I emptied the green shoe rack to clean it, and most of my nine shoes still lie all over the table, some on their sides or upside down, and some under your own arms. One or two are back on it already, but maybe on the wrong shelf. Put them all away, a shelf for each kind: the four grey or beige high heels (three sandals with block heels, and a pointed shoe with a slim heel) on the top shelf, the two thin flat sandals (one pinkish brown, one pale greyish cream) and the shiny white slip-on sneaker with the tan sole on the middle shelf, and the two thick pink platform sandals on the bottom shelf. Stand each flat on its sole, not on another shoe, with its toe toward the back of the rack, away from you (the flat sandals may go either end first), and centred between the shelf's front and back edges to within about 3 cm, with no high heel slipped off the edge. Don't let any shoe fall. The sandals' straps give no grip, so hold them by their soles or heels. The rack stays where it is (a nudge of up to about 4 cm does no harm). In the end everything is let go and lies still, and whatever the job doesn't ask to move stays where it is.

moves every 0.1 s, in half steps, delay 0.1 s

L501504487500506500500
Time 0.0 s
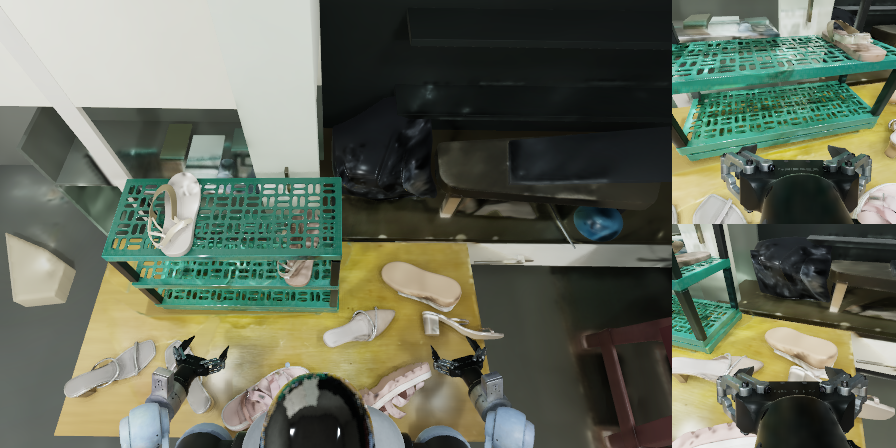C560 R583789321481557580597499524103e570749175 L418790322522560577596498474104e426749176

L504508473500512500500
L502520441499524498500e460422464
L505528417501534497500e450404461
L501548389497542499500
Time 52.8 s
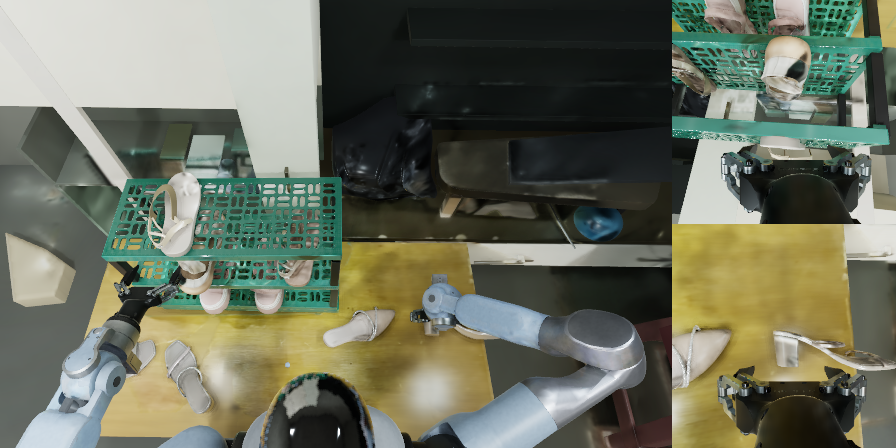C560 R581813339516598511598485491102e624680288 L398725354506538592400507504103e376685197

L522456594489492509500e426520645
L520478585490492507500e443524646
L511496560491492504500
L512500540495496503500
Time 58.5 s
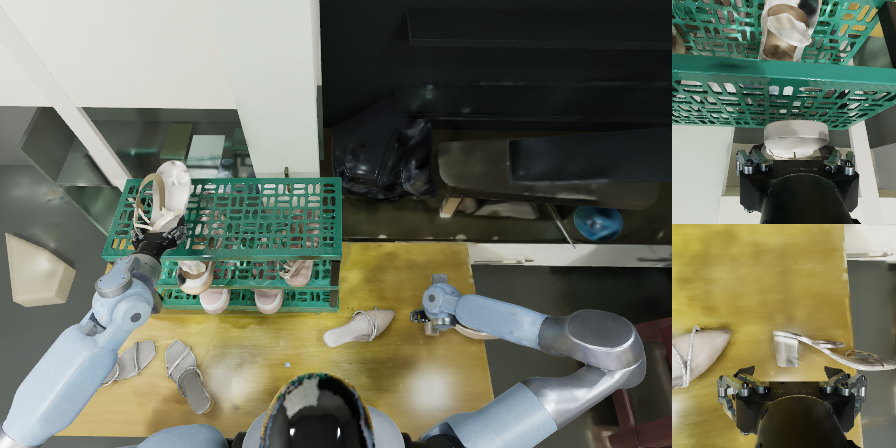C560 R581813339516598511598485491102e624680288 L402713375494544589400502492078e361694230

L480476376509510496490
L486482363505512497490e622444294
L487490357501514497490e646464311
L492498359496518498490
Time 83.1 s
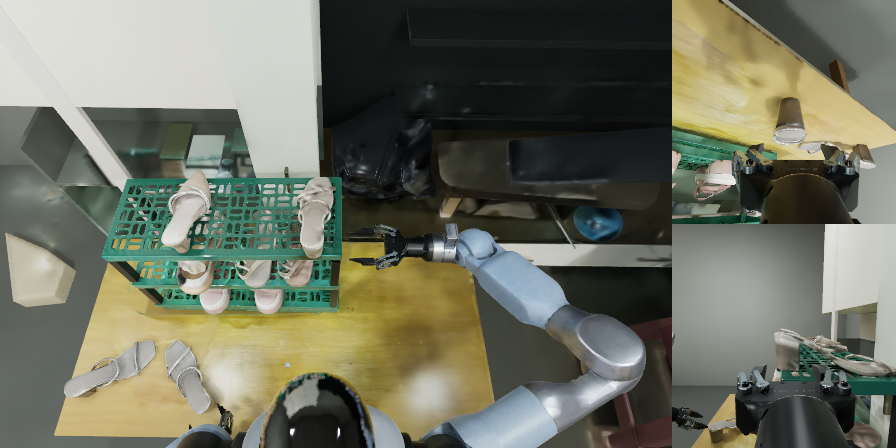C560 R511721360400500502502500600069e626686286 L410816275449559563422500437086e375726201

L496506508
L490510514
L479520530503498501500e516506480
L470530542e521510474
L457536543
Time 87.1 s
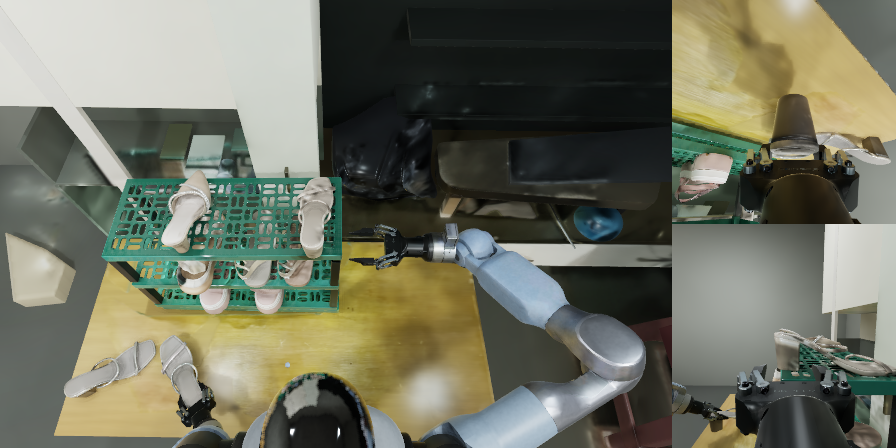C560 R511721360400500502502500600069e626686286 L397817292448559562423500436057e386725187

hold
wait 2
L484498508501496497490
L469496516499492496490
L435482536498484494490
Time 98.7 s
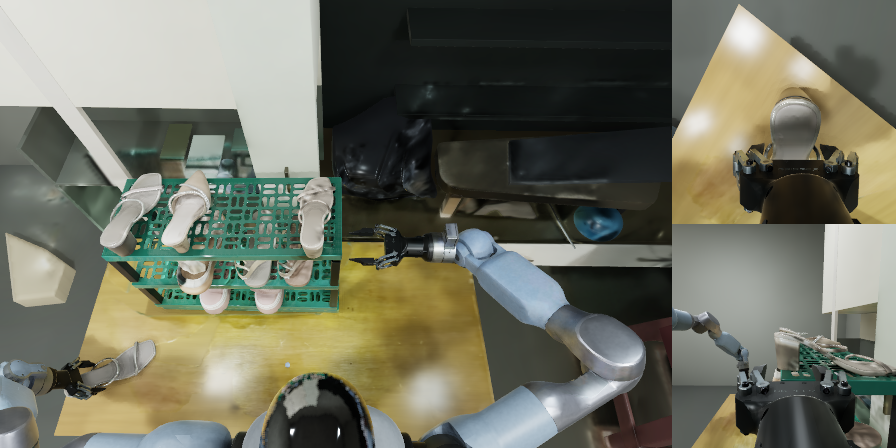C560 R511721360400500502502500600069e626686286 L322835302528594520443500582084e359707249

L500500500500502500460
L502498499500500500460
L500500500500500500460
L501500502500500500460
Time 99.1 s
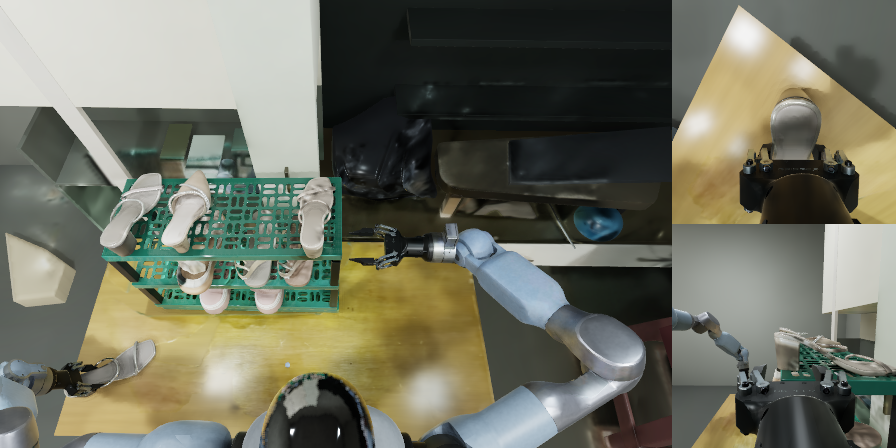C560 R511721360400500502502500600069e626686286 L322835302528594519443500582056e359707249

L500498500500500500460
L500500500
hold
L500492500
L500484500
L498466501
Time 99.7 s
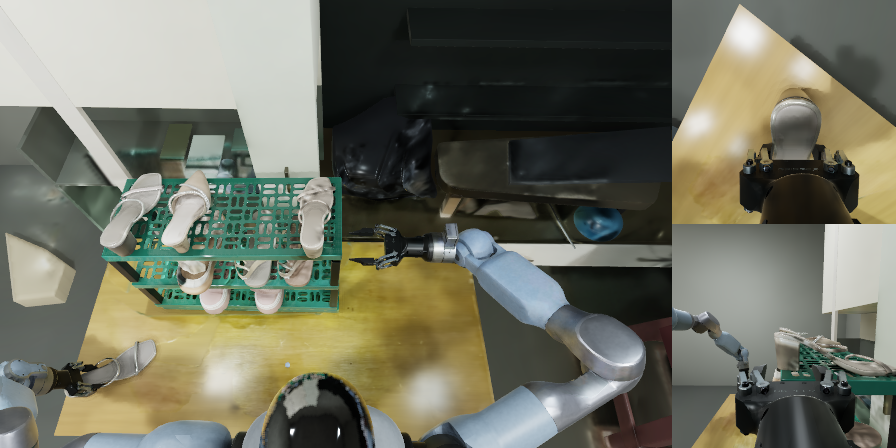C560 R511721360400500502502500600069e626686286 L322835302528594519443500582056e359706248

L496452501
L497446502
L499448503
L501460504
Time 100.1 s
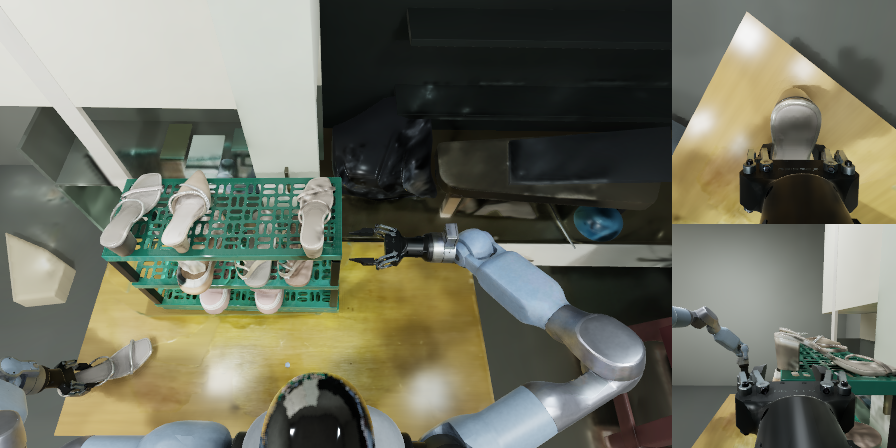C560 R511721360400500502502500600069e626686286 L322826302528594519443500582056e358700246

L501472504
L499486503
L498492501
L497496502
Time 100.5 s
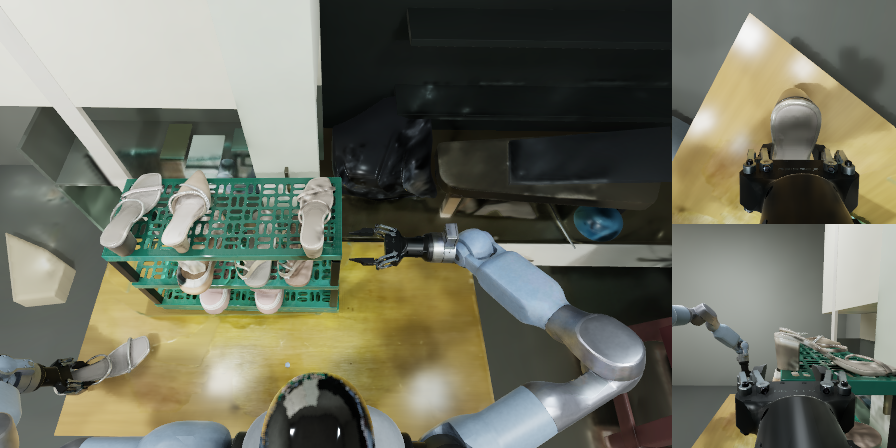C560 R511721360400500502502500600069e626686286 L322822302528594519443500582056e358696245

L497496502
L497496502
L498496501
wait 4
L497484507503496501490
L497470514506490501490
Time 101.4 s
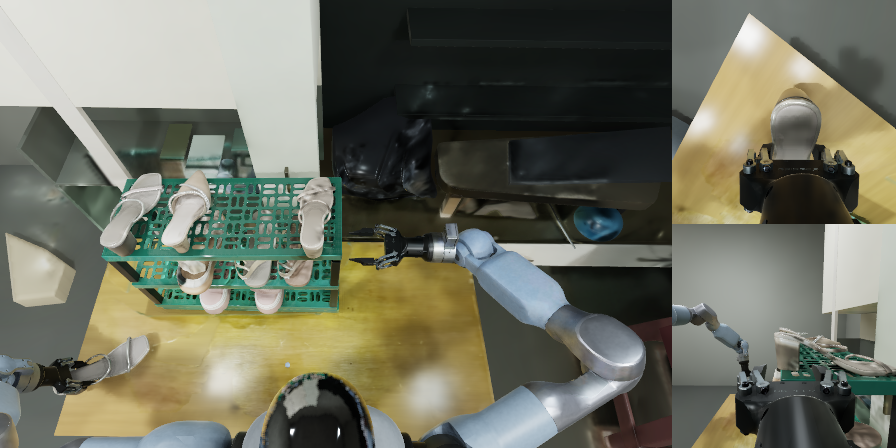C560 R511721360400500502502500600069e626686286 L322821303528594520443500582056e359695245

L493436526511480502490
L496412534514474503490
L497386538518468505490
L504378543521464503490
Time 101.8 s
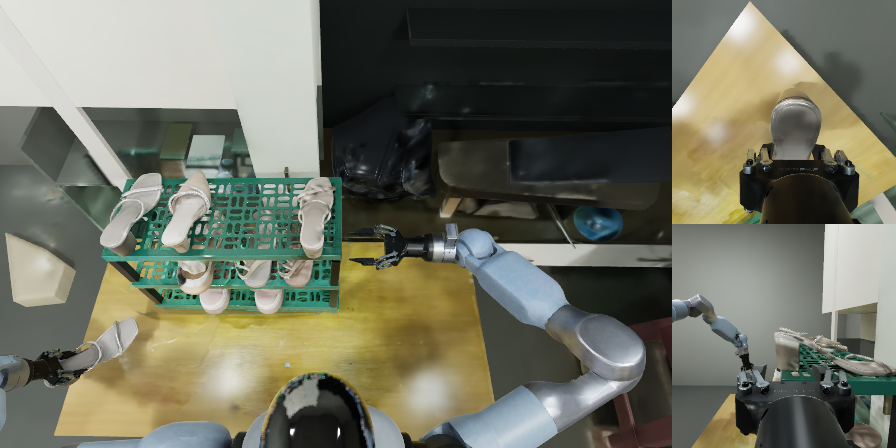C560 R511721360400500502502500600069e626686286 L319806310521592533429491570056e361682240

L513374542520464501490
L519376543522464500490e549392472
L526372543523466502490e557394474
L529378533518466502490
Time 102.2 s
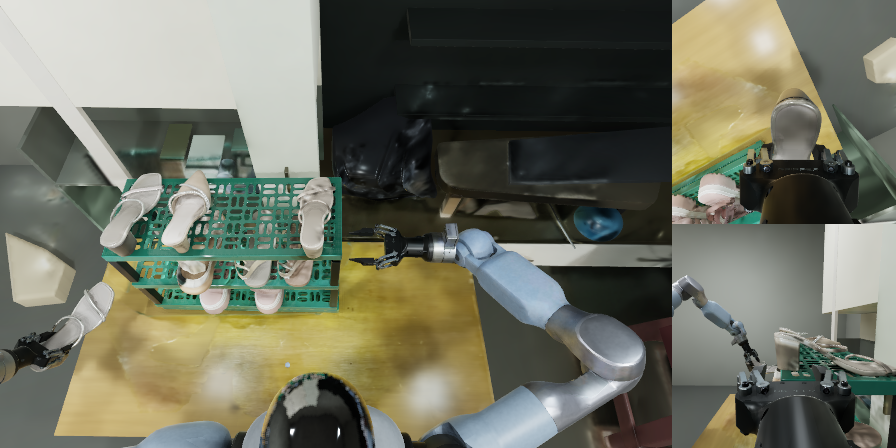C560 R511721360400500502502500600069e626686286 L320778320507585553413480544056e369661231

L539376537522466500490
L544374541523468499490
L553374539523470499490e574430460
L558376541522470500490e580432466
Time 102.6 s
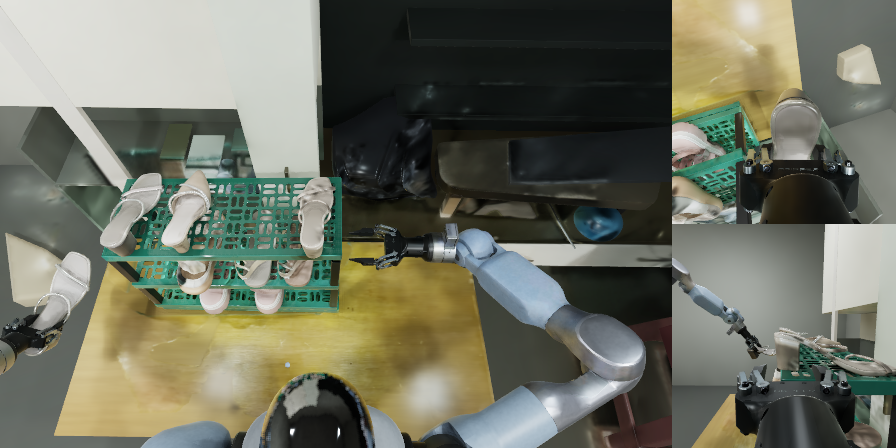C560 R511721360400500502502500600069e626686286 L326751327491575565405474516056e383645221

L565384533517472501490
L575386537518474498490
L583388538518476498490
L590392538516478499490
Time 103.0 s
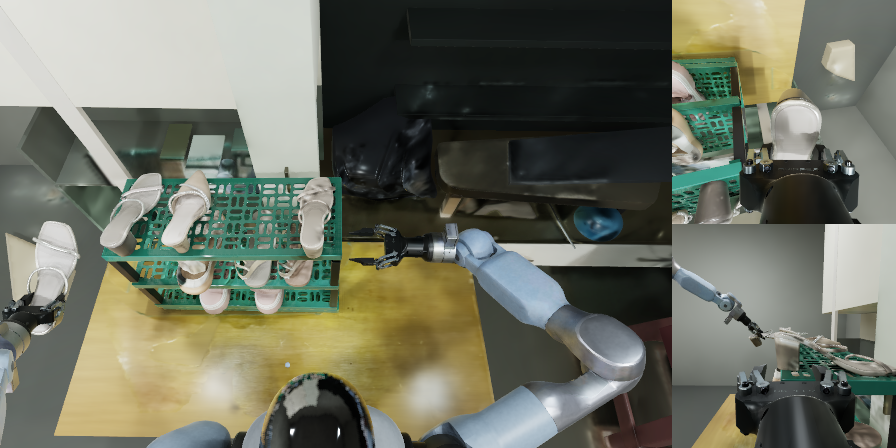C560 R511721360400500502502500600069e626686286 L337726334475566571404475489056e399634213

L601402536513482498490e577466478
L608408536511484498490e576466488
L614424537505488497490
L620432540502492496490
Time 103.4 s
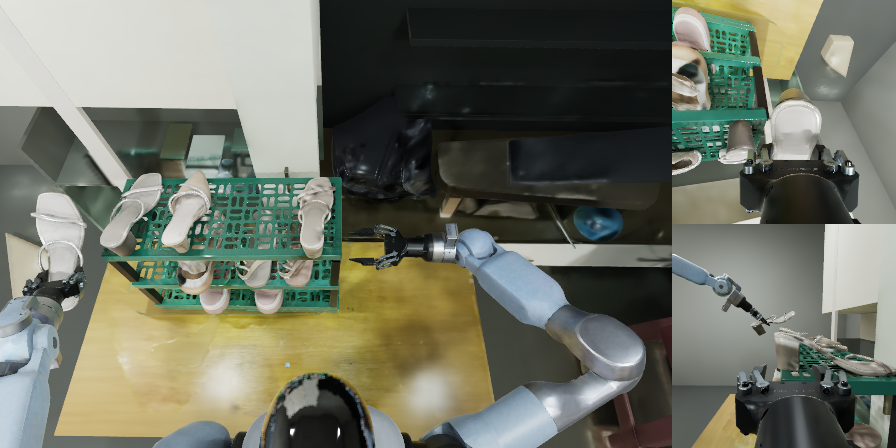C560 R511721360400500502502500600069e626686286 L357706341465560572406480471056e414628209

L626444541499494496490
L629454542495498496490e529484514
L631470542489502495490e507488524
L636476549490506492490
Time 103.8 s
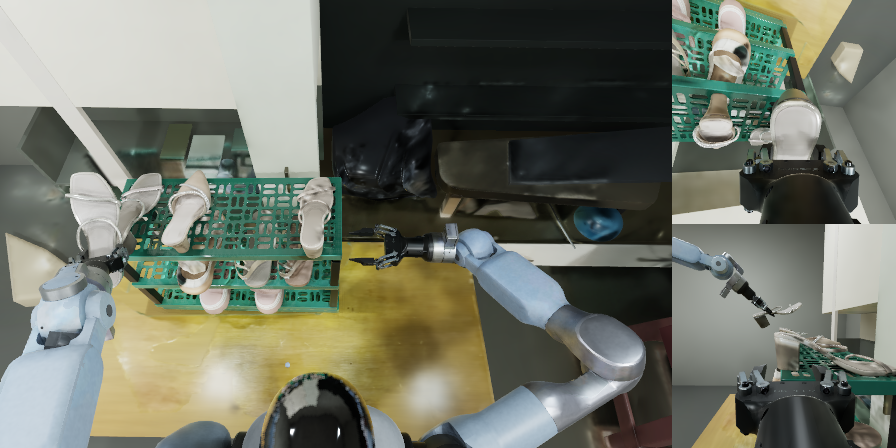C560 R511721360400500502502500600069e626686286 L383696348465564569407485466056e424623211

L634488550487510492490
L630498548483512492490e493480565
L629512549480514492490e467484580
L635520554478518488490
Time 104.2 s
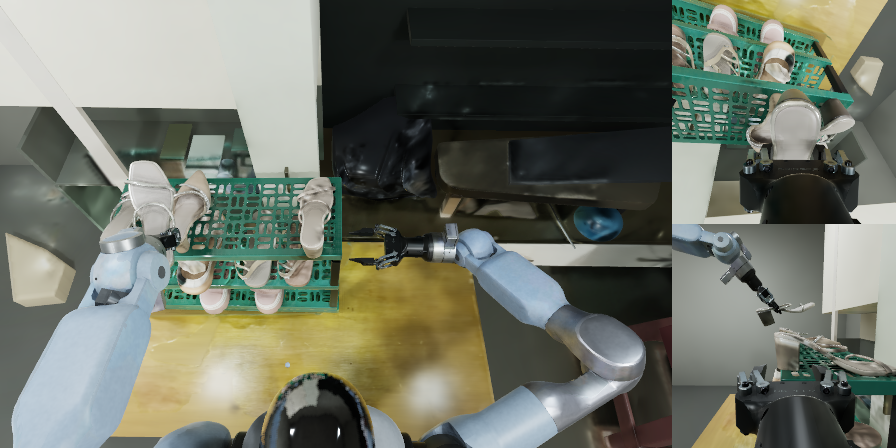C560 R511721360400500502502500600069e626686286 L410696357474574562404489473056e427618223

L626530553475518488490
L619534553476518489490e478494618
L613540550473518489490e456506625
L613544550474520486490
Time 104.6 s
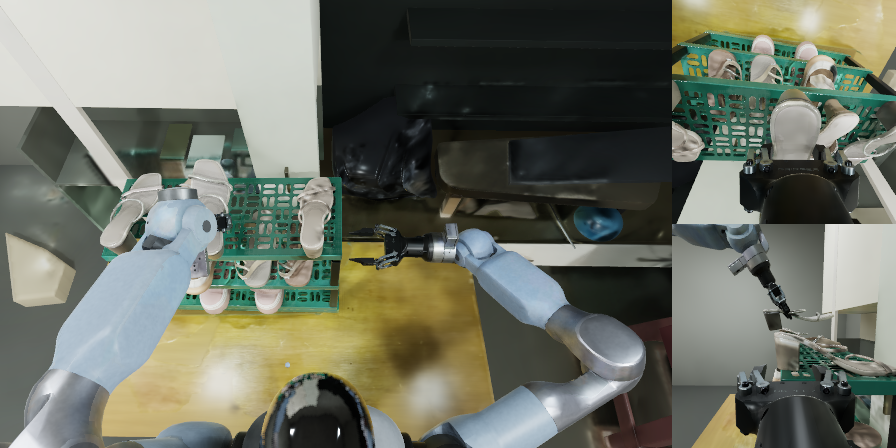C560 R511721360400500502502500600069e626686286 L436703366488586549401493487056e424616244

L590546548479518490490
L572552543481514493490e411560636
L550556536487508492490
L537558531492506491490
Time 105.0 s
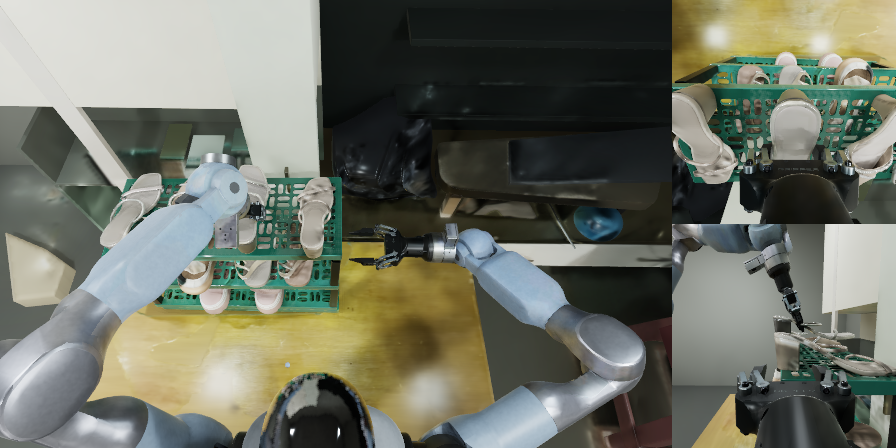C560 R511721360400500502502500600069e626686286 L453713374497593537400498499056e414622268

L512546521
L500538514e478524532
L500522507e474520519
L501514502
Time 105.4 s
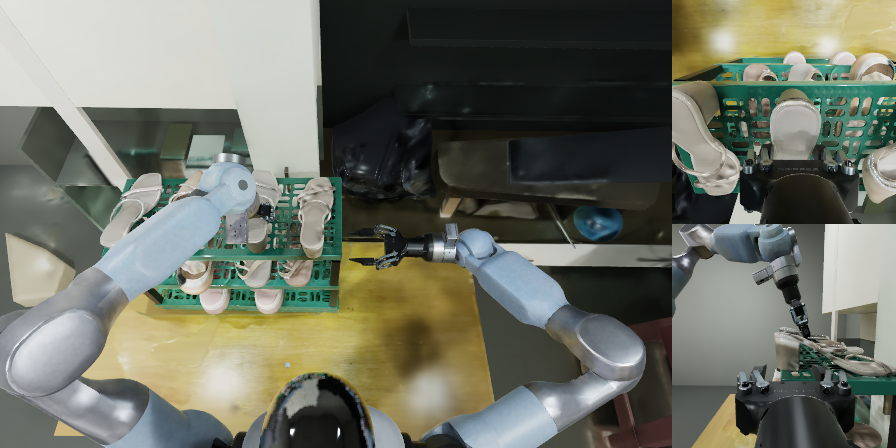C560 R511721360400500502502500600069e626686286 L456721378500594534400500501056e411627277

L498504501
hold
hold
hold
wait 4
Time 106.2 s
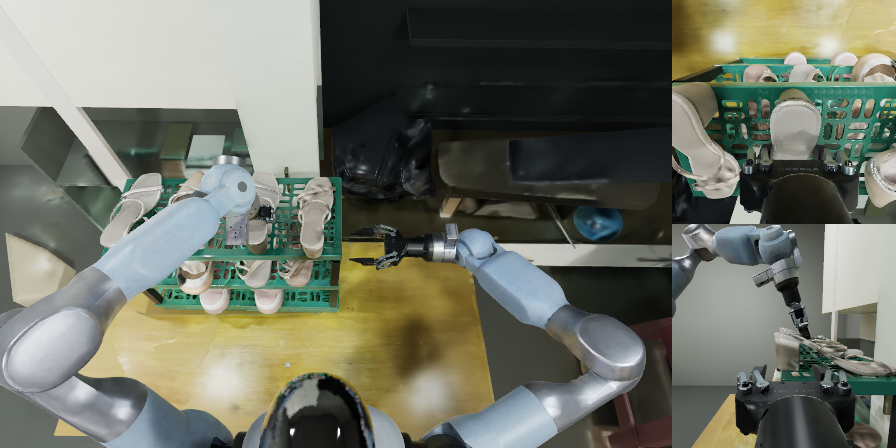C560 R511721360400500502502500600069e626686285 L456723378500594534400500501056e409628279

R508508494498504497500 L500500500500500500519
R518518491497508495500 L500500500500500500519
R541540475493522493500 L500500500500500500516
R559558463489532488500 L500500500500500500505
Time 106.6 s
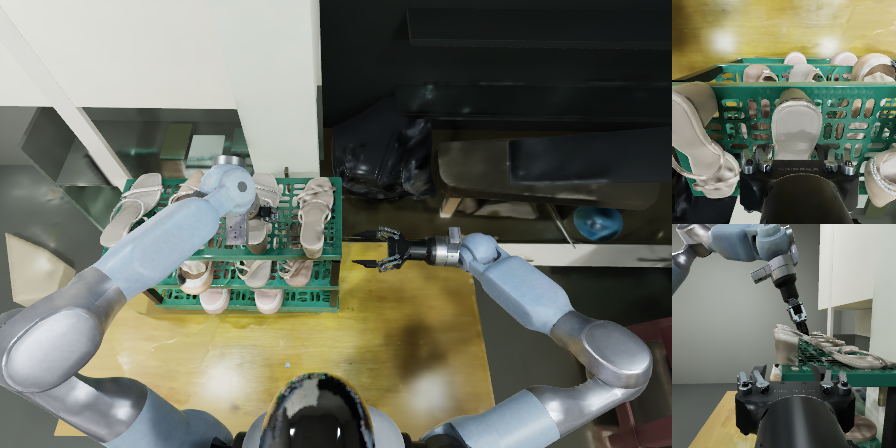C560 R513723360400502505505501600069e628686283 L456723378500594534400500501069e409628279

R577574446486538486500 L501490497e486508500
R581578441484542484500 L500480493e483506497
R583582437484546484500 L501456480503498501500
R580578437486546486500 L494434470506496501500
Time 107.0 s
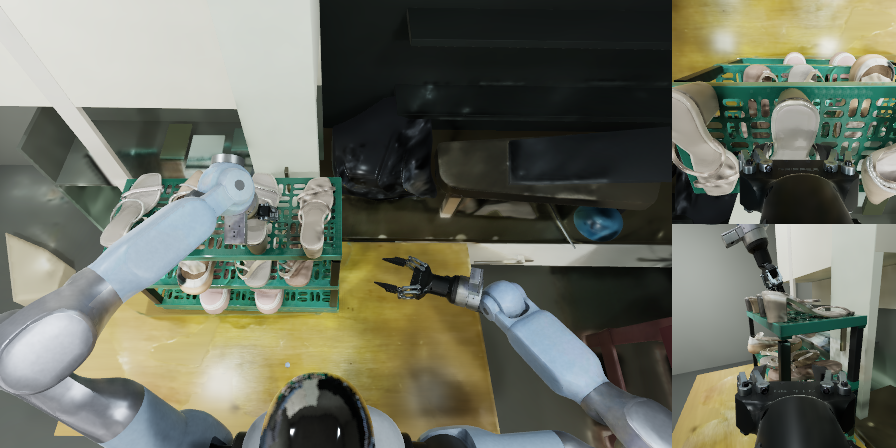C560 R533742351409518537539508592069e636698246 L455719377500594534400500500073e406629276

R582578438486546486500 L473420453516484502500e471488416
R585578441486546483500 L451420437523472502500e453496394
R587580442486546483500 L434448419524464489500
R587584442486548483500 L417474411524458479500
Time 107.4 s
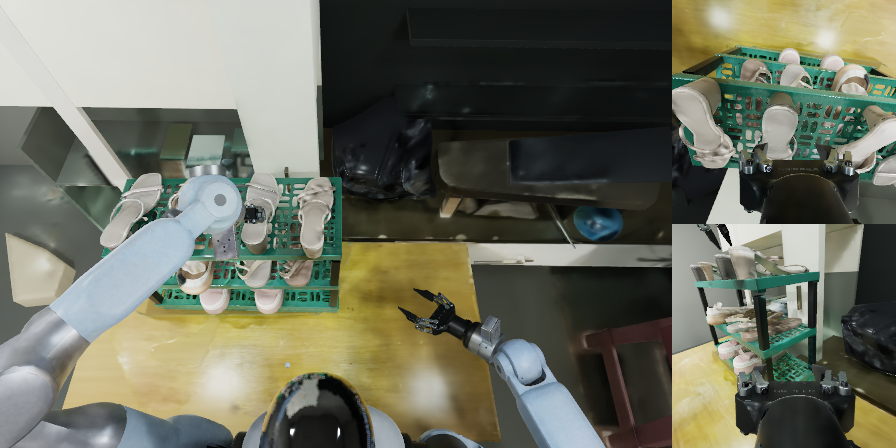C560 R552760339431535563569509571069e628713207 L448704367494589545401502484073e399629260

R588588441485548481500 L411530413514462467500
R588588441483546482500 L424564421507472457500
R579580445484542484500e430494424 L442588438500484457500e367674437
R572574450486540486500e436502439 L462590453499492462500e385700461
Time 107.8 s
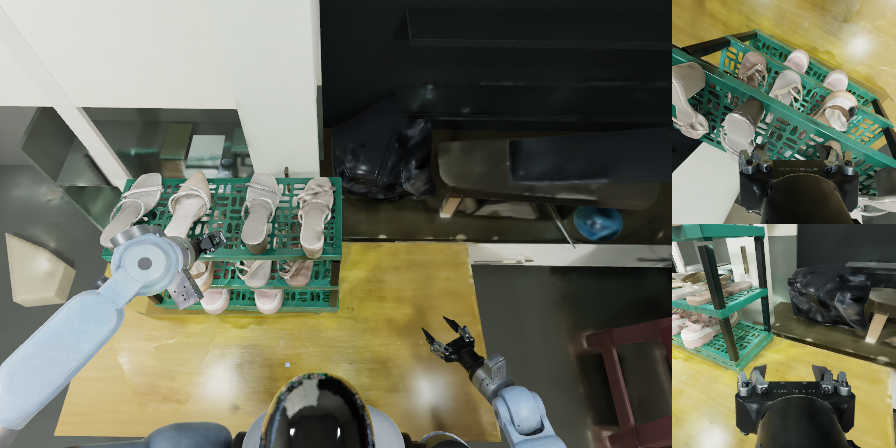C560 R573779328462550578591503542069e613712185 L431710352503584554412528461073e377648238

R547550466492528491500 L478582464500498471500
R527534475495516496500 L490570471502502477500
R512516489496508498500 L492574474504504481500
R502506496 L487584470505502482500
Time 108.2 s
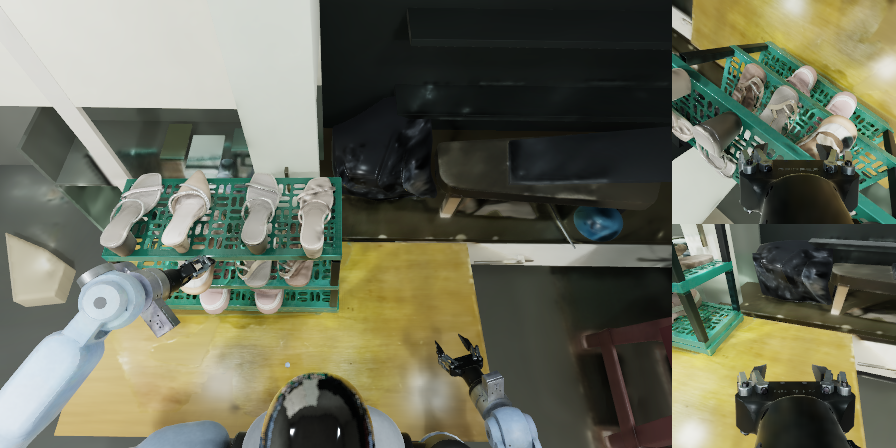C560 R583789322480557580597499525069e605712177 L425726346519581555420546461073e363679229

L477610458504500485500
L478630450504500485500
L483644439506500487500
L485648438511498491500
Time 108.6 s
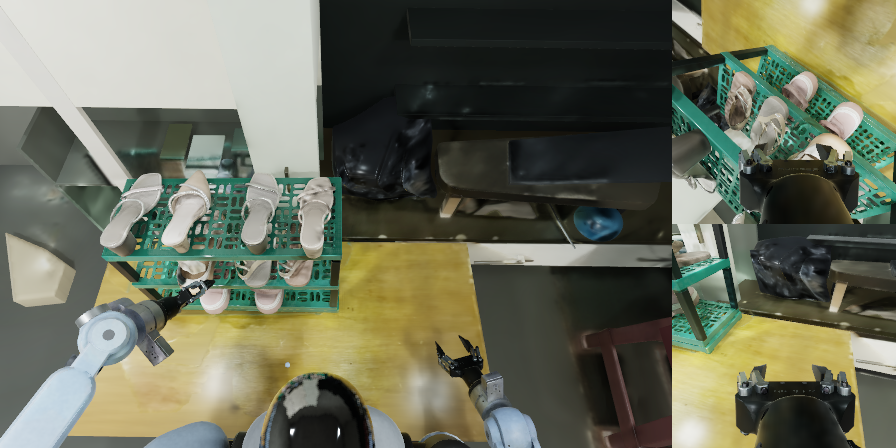C560 R583789321481558579597499524069e605712177 L421747340528574561424556467073e370674211

L492648433514498496500
L496648428514496500500e501470526
L498638429512496504500e480480557
L501632430512496507500
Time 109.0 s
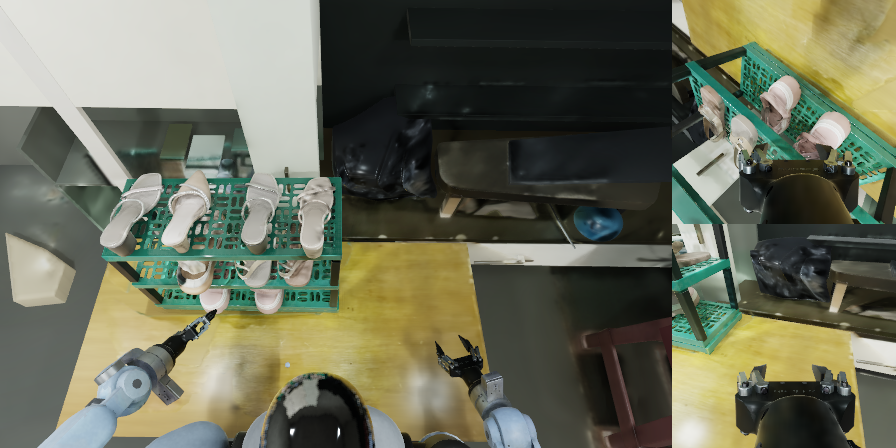C560 R583789321481557580597499524069e605712177 L418774330526564572424560475073e372670210

L501596447509496506500
L501568458502496503500
L499530481
L502514489
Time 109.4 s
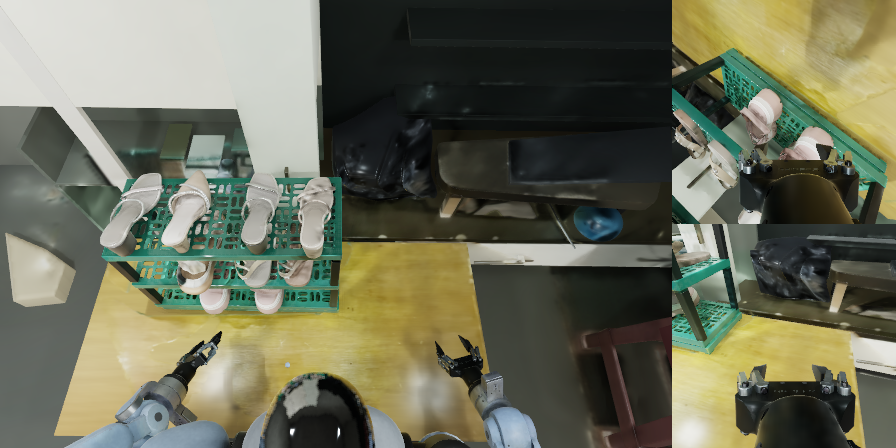C560 R583789321481558579597499524069e605712177 L418790322522559578422558478073e366673220

L499502496
L501502497
hold
hold
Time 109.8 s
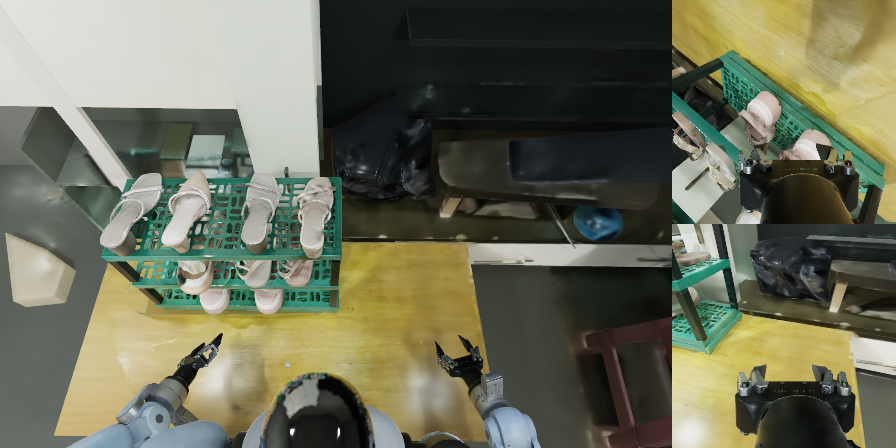C560 R583789321481557580597499524069e605712177 L418791322522559578422558478073e366674221

hold
hold
hold
hold
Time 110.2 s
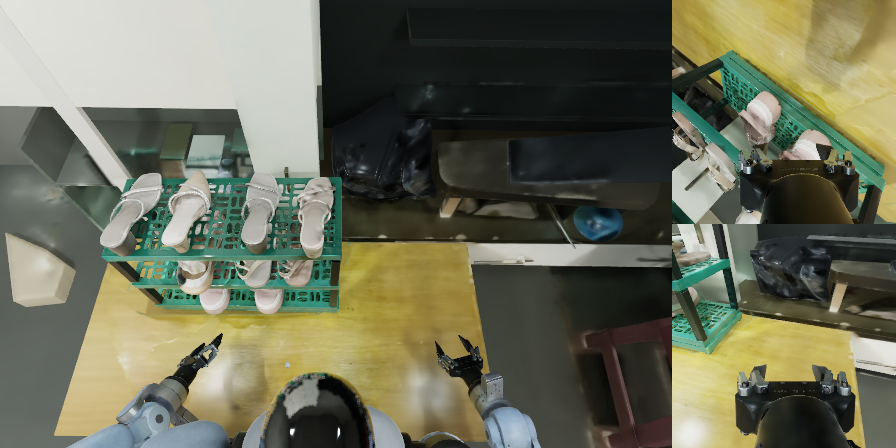C560 R583789321481557580597499524069e605712177 L418791321522559577422558478073e366674221

hold
hold
hold
hold
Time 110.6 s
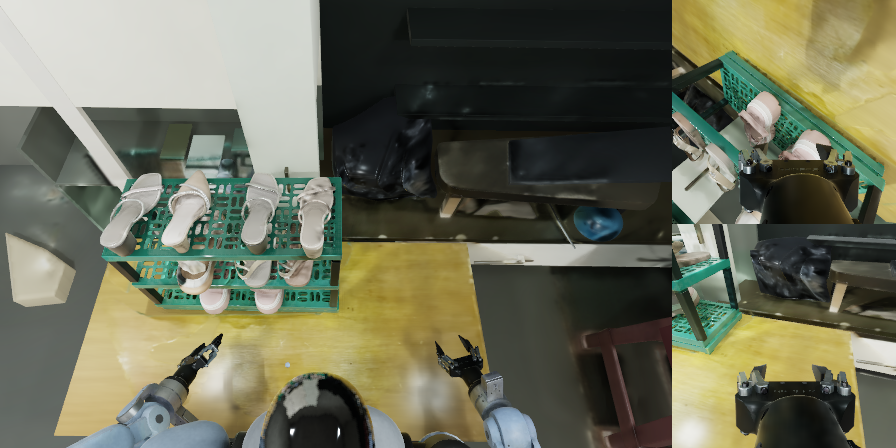C560 R583789321481557580597499524069e605712177 L418791321522559577422558478073e366674221

done
